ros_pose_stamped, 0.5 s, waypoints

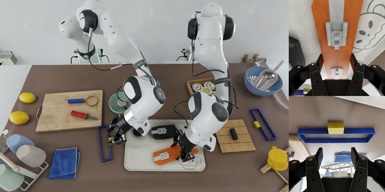R 686 -187 70, 14 -63 -76, 98 21 1, 56. L 756 121 23, 9 -33 -94, 96 27 0, 62. Camera 1044 -44 891, -58 3 -81, 3 100 1
right_pose: {position: {x: 0.6860, y: -0.1867, z: 0.0702}, orientation: {x: 0.591, y: 0.730, z: -0.214, w: 0.268}}
right_gripper: {position: 0.0558}
left_pose: {position: {x: 0.7562, y: 0.1214, z: 0.0226}, orientation: {x: 0.597, y: 0.783, z: -0.104, w: 0.139}}
left_gripper: {position: 0.0621}

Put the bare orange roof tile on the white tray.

right_gripper: {position: 0.0552}
left_pose: {position: {x: 0.7546, y: 0.1235, z: 0.0239}, orientation: {x: 0.597, y: 0.783, z: -0.103, w: 0.138}}
left_gripper: {position: 0.0214}
